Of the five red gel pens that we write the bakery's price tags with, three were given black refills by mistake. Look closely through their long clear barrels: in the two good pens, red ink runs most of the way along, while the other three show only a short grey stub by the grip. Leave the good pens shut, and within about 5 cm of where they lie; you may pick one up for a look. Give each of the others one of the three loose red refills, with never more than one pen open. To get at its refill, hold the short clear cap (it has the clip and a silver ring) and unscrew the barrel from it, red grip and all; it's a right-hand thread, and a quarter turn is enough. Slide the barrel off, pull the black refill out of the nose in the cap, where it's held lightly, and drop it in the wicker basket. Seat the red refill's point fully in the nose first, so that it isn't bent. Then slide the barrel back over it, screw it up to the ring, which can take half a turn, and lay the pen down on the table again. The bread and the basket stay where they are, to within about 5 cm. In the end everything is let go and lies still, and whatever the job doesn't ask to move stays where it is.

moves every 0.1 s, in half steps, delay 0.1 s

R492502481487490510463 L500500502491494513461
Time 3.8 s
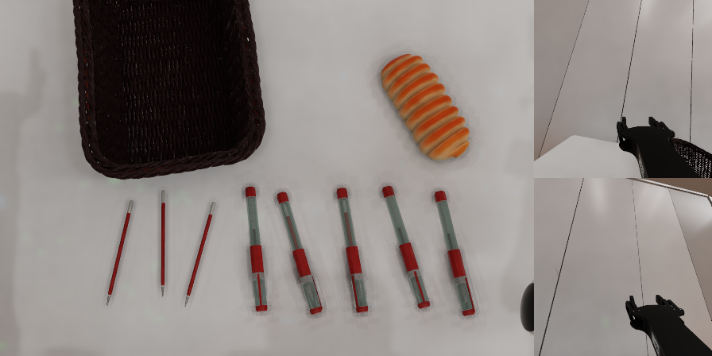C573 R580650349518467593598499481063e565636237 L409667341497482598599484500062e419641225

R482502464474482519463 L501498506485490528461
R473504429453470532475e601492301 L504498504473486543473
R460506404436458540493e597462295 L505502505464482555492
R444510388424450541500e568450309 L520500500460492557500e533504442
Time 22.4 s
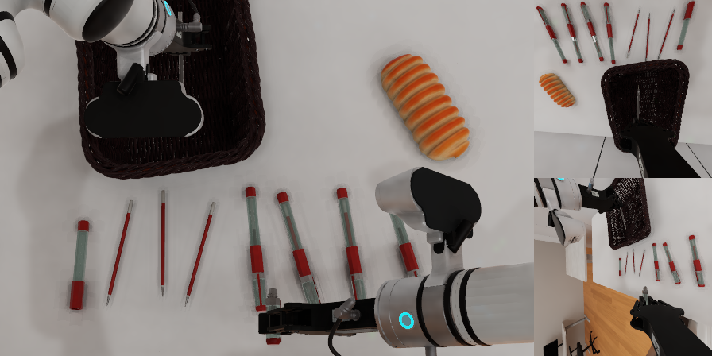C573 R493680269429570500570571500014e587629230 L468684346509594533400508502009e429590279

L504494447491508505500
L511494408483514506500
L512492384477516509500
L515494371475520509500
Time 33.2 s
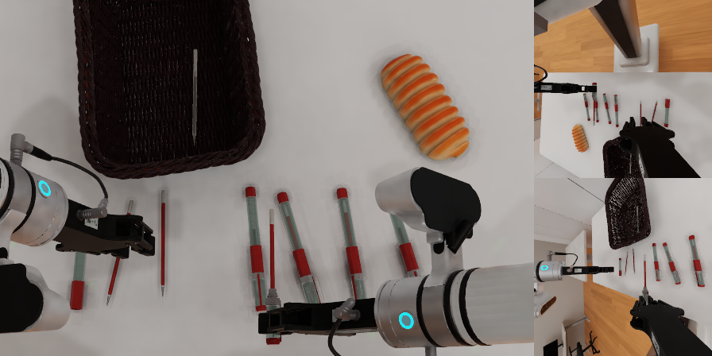C573 R493680269429570500570571500014e587629230 L457679288532595499405532498023e389586259

L401560514503506546500
L434580508502504532500e531544523
L462592506500502520500e528564515
L486580498499502508500
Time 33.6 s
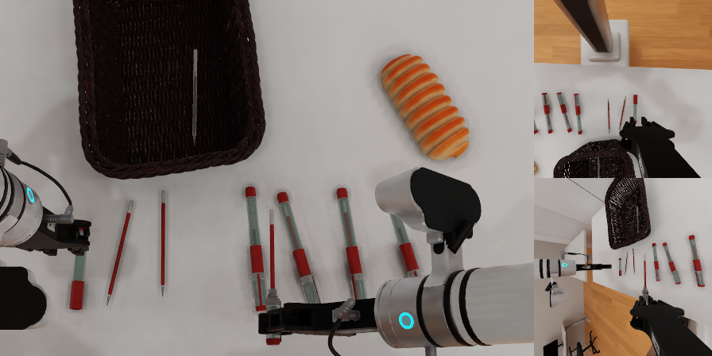C573 R493680269429570500570571500014e587629230 L437693290503600501400503500023e394587264

L500560498
L506530501
L504510502
L506500503
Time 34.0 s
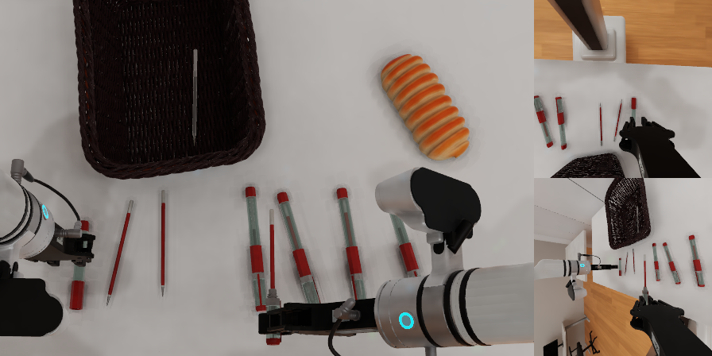C573 R493680269429570500570571500014e587629230 L436703290500600500400500501023e397594265

L506500503
L506500501
L506500501
L504500502
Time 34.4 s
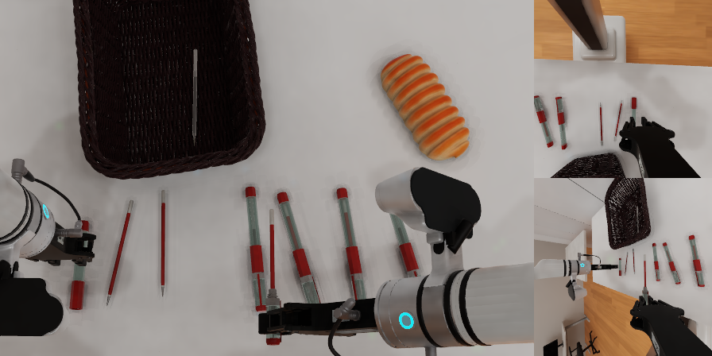C573 R493680269429570500570571500014e587629230 L436703290500600500400500501023e397594265

hold
hold
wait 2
L500518500
L500536500500498502500
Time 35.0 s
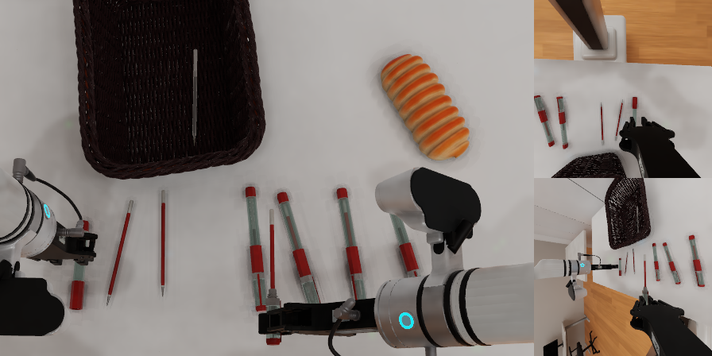C573 R493680269429570500570571500014e587629230 L436704290501600500400501501023e397595265

L500544498
L502542498
L500528498498500500494
L500514496498500500494
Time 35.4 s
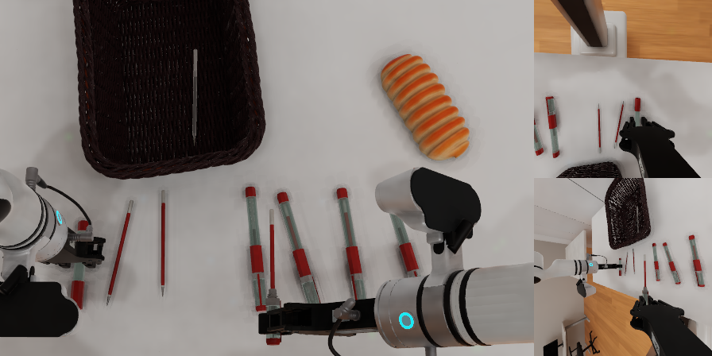C573 R493680269429570500570571500014e587629230 L436711290500600500400500500022e399600265

L500506500500500500479
L500504500500500500482
L498502498500500500489
L498502498500500500489
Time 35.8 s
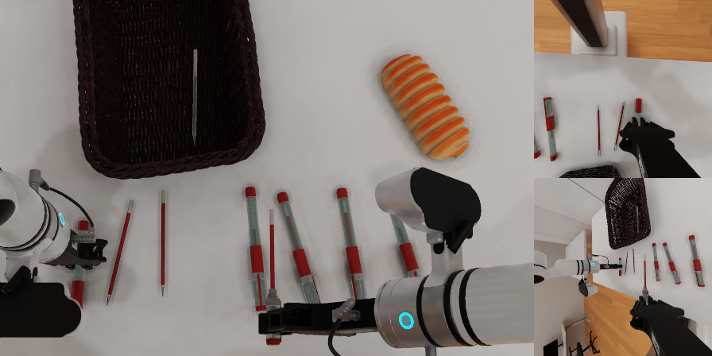C573 R493680269429570500570571500014e587629230 L437712290500600500400500500012e399600265

L498502500500500500489
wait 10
L498476498
L498448498
L501408506500500498490
L508384513
L531386527503500488490
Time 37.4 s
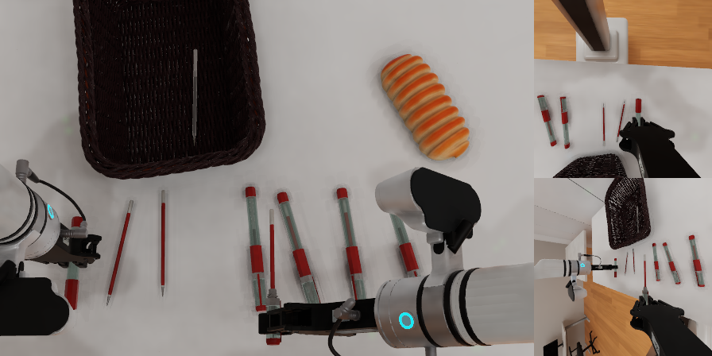C573 R493680269429570500570571500014e587629230 L438700290502600499400502499012e397594265

L557398536503500477490
L580432547502498468490
L599460555499498460490
L611484557499496456490
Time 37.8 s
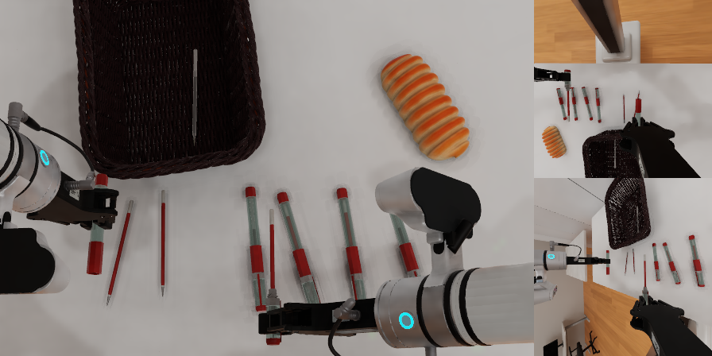C573 R493680269429570500570571500014e587629230 L452682297521598500402521500012e396587265

L615496555499496456490
L615502551499496456490
L615500551497496456490
L608502542497498458490
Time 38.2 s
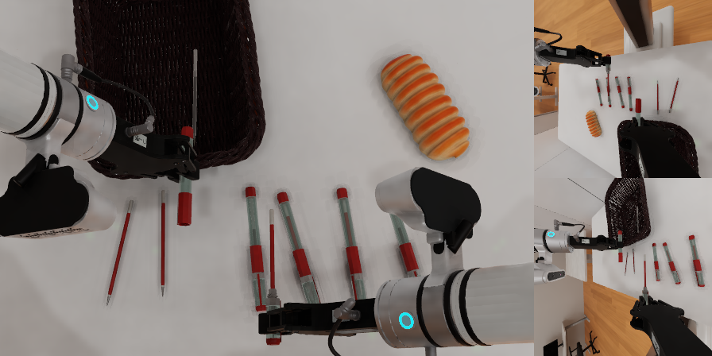C573 R493680269429570500570571500014e587629230 L475680309550587501413550499012e402597267

L602500532498498462490
L576500511497498472490
L554500496498498480490
L525500493499500490490
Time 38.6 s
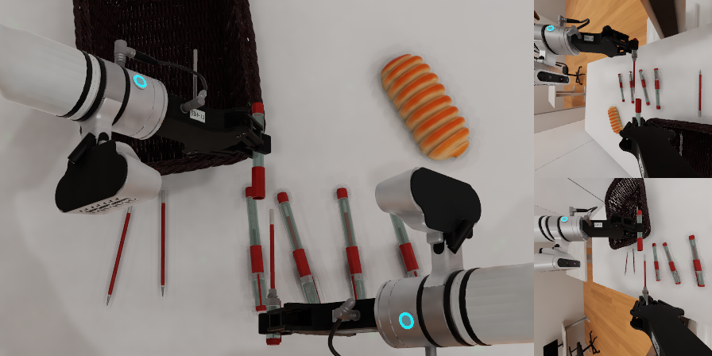C573 R493680269429570500570571500014e587629230 L492680315569573501428569498012e411607269

L508502497
hold
hold
L502496500
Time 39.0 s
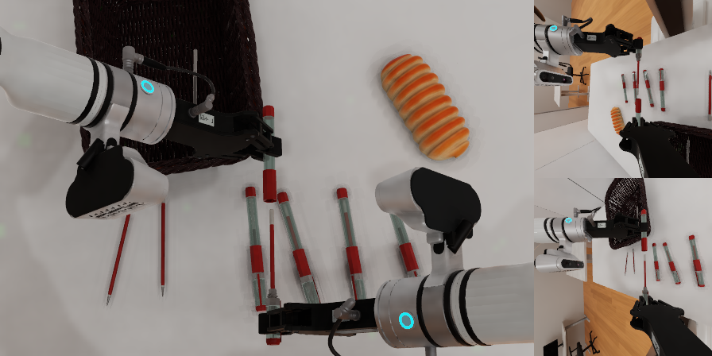C573 R493680269429570500570571500014e587629230 L494681314571571501429571497012e412609268

hold
hold
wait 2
L500500496
L499500490
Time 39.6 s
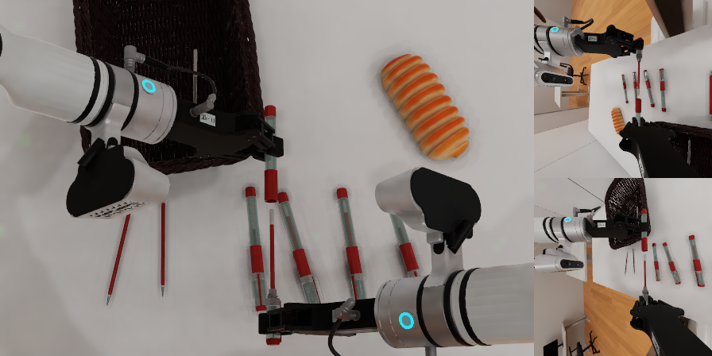C573 R493680269429570500570571500014e587629230 L494680314571570500430571498012e411609268

L499502488
L497502488
L496502486
L494502487
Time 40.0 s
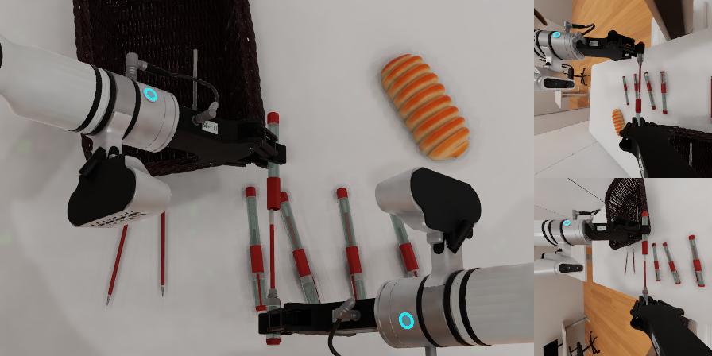C573 R493680269429570500570571500014e587629230 L495680311571570500430571498012e410609267

L495504493
L496502498
L496502500
L496502500
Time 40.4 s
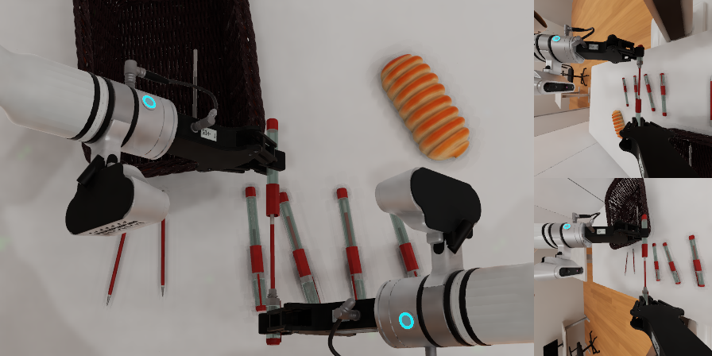C573 R493680269429570500570571500014e587629230 L495680310571570500430571498012e408609266

L498504500
L498504500
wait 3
L499500490
L500500482
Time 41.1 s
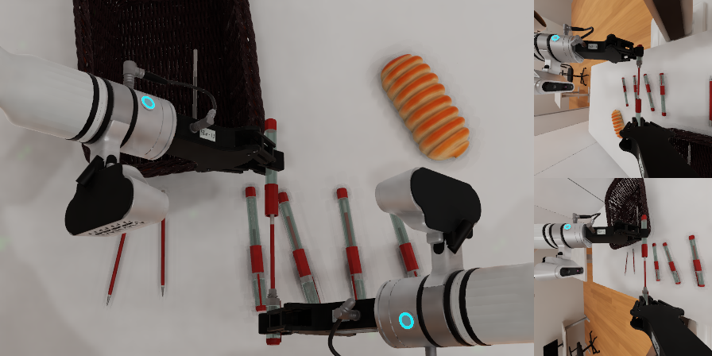C573 R493680269429570500570571500014e587629230 L494680310571570500430571497012e407609266

L500500464
L500498450
L499498438
L497498438
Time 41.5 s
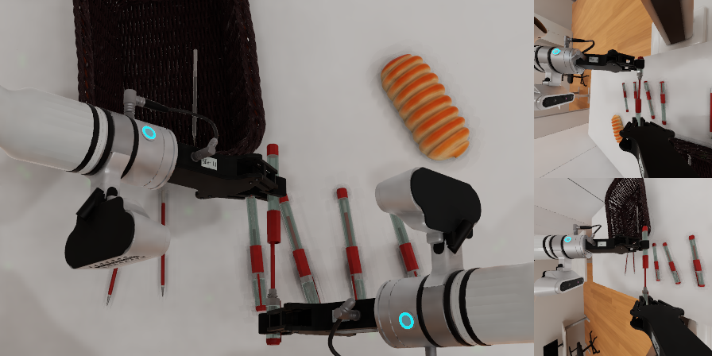C573 R493680269429570500570571500014e587629230 L495680302571570500430571497012e402609262

L496500450
L498500462
R500500500500500498490 L499498472
L499498476
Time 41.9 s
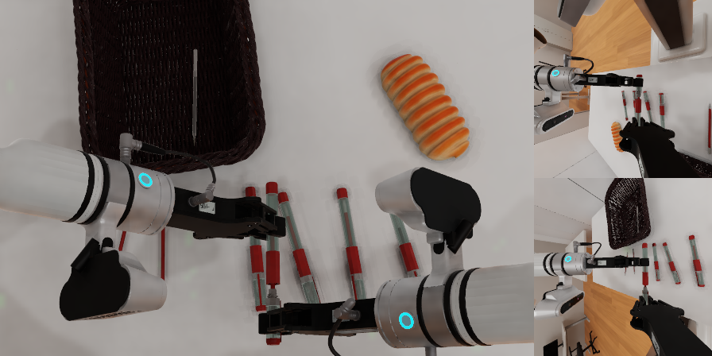C573 R493680269429571500571571500014e587629231 L495680292571570500430571497012e397609258

R500500500501500494490 L498500486501500508490
R500502502501500488490 L499502490499502512490
R500500502502500482490 L502498498502504518490
R500500502503498477490 L500498498501502522490
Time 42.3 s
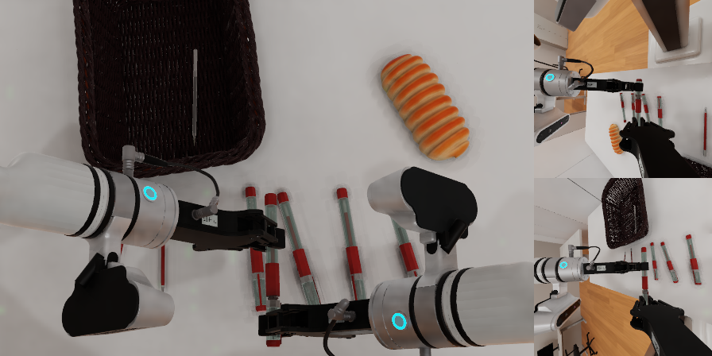C573 R493680268434575500575566498014e586629233 L494680290567575501425567496012e396606259

R500500502502498486490 L502496498504506514490
L502498498502506504490
hold
hold
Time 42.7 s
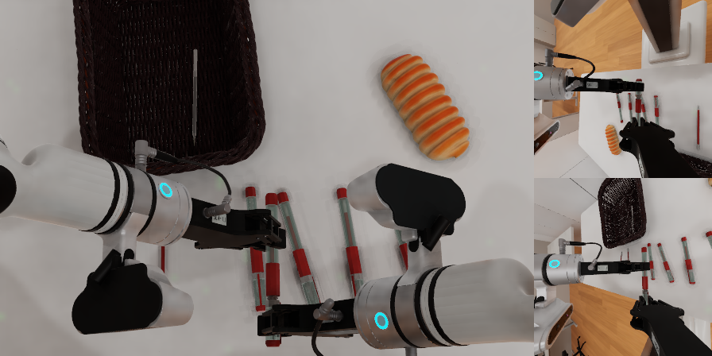C573 R493680268440580500580560500014e584628239 L494680290561579501421561498012e399602263

hold
hold
R500500502501500490490 L500500498499500510490
R500502502502498482490 L500500500500500518490
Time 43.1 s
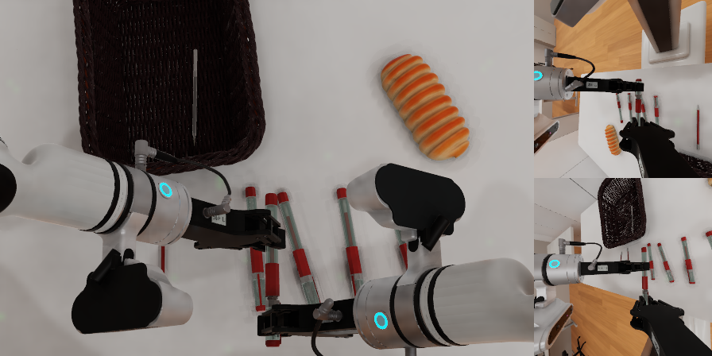C573 R493680268441581500581559499014e584628240 L494680290560580500420560497012e400601264

R500500502504496479490 L500498500503504522490
R500500502502498480490 L500498500501504522490
R502500500501498478490 L502498500501504522490
R502500500501498478490 L502500500501502522490
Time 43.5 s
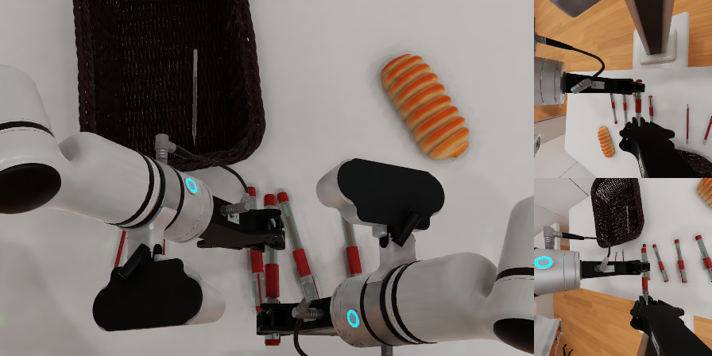C573 R493680269453588500588547499014e578626249 L494680290547588500412547497012e406596271

R502502500502496480490 L502500500502502518490
R500502500502498484490 L502500500502504516490
R500500500500498498490 L502498500500502502490
R500500500499498512490 L502498498500500486490
